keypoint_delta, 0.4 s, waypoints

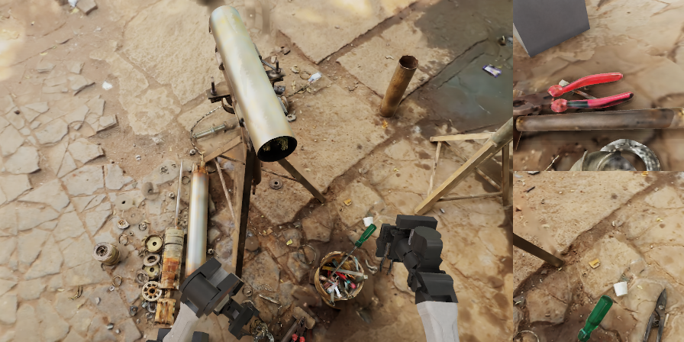R 399 972 267, 3 67 74, 100 2 -6, 73. L 3 1311 67, 73 46 -50, -61 13 -78, 56. Camera 1387, 1 89 46, 100 -1 0

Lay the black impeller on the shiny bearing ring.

R500500500500501500500501500 L516529468503492501487512489
